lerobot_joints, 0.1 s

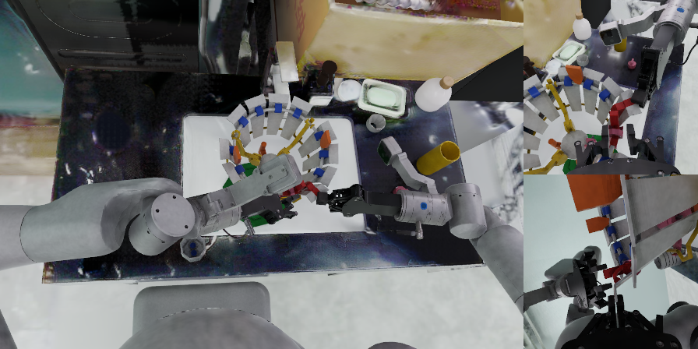R joints 48 95 -74 -104 140 64 36, 306 -208 214, 14 98 -14, -19 -11 -98, 2. L joints -62 30 69 -128 -90 46 30, 316 -141 225, 32 -80 -51, -93 -37 0, 22. Camera 138 10 881, 30 -15 -94, -5 -99 15
{"right_j1.pos": 47.8, "right_j2.pos": 95.0, "right_j3.pos": -74.4, "right_j4.pos": -104.0, "right_j5.pos": 140.4, "right_j6.pos": 64.4, "right_j7.pos": 35.6, "right_grip.pos": 2, "left_j1.pos": -62.5, "left_j2.pos": 30.3, "left_j3.pos": 69.3, "left_j4.pos": -128.0, "left_j5.pos": -89.6, "left_j6.pos": 46.0, "left_j7.pos": 29.8, "left_grip.pos": 31}

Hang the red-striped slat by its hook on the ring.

{"right_j1.pos": 47.3, "right_j2.pos": 95.4, "right_j3.pos": -74.6, "right_j4.pos": -104.2, "right_j5.pos": 141.9, "right_j6.pos": 63.1, "right_j7.pos": 34.2, "right_grip.pos": 0, "left_j1.pos": -62.5, "left_j2.pos": 30.3, "left_j3.pos": 69.3, "left_j4.pos": -128.0, "left_j5.pos": -89.6, "left_j6.pos": 46.0, "left_j7.pos": 29.8, "left_grip.pos": 31}
